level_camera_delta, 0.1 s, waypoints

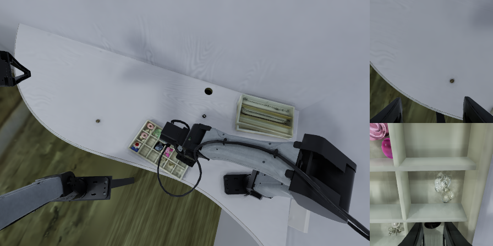R 63 648 78, 1 100 0, 50 0 86, 20. L -373 360 222, -1 89 45, 100 0 2, 54. Camera 668, 7 95 29, 100 -7 0

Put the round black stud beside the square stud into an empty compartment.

R501472499500500500499 L507541494499520493501
